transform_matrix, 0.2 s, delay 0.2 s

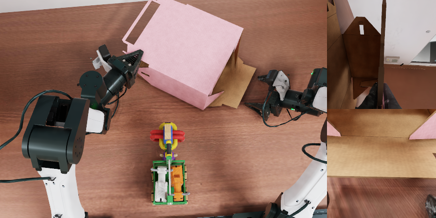R 385 -277 21, 49 74 -46, 84 -55 0, 96. L 482 73 128, 75 -66 -2, 2 -1 100, 2. Camera 38 20 909, 33 -1 -94, -7 -100 -1
right matrix: 0.253 0.837 0.485 0.385 0.384 -0.547 0.744 -0.277 0.888 -0.002 -0.459 0.021; gripper: 0.096
left matrix: 0.664 0.024 0.748 0.482 0.748 -0.010 -0.664 0.073 -0.008 1.000 -0.024 0.128; gripper: 0.002

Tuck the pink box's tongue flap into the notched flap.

right matrix: 0.267 0.839 0.474 0.382 0.372 -0.544 0.753 -0.272 0.889 -0.025 -0.457 0.018; gripper: 0.097
left matrix: 0.670 0.031 0.741 0.480 0.742 -0.010 -0.670 0.069 -0.013 0.999 -0.029 0.128; gripper: 0.000
